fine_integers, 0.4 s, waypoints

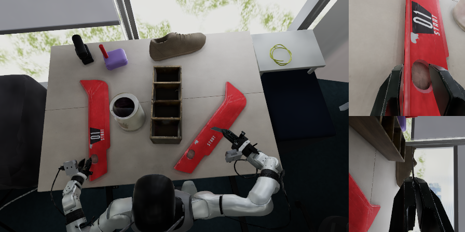R 270 -253 217, 74 63 -22, 23 7 97, 2. L 210 355 54, 84 -8 -54, 9 -96 27, 29. Camera 47 -48 1059, 34 -1 -94, -5 -100 -1
27027,-25292,21718,9857,19012,15908,180,21043,35527,5418,25744,3074,13902,2879

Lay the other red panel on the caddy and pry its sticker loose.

27055,-25286,21722,9853,19010,15912,0,22178,35563,1660,25870,2815,13968,2928
